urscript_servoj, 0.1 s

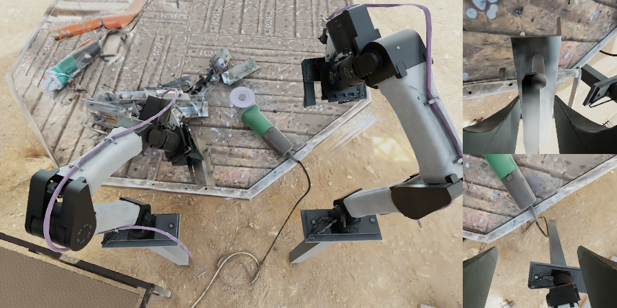R joints 25 76 100 -83 7 17, 233 -205 312, 51 10 -86, 12 -99 -4, 87. L joints -20 68 40 -38 24 -40, 188 137 102, 22 -51 -83, 19 -81 55, 34. Camera -198 24 862, 46 0 -89, -3 -100 -2
servoj([0.4409, 1.3311, 1.7464, -1.4554, 0.1300, 0.2901]) # right
rq_move(0) # right
servoj([-0.3447, 1.1908, 0.7008, -0.6557, 0.4210, -0.6992]) # left
rq_move(154) # left

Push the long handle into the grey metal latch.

servoj([0.6260, 1.3253, 1.7229, -1.4277, 0.2521, 0.4868]) # right
servoj([-0.2895, 1.1958, 0.7320, -0.5533, 0.6231, -0.7154]) # left
rq_move(255) # left
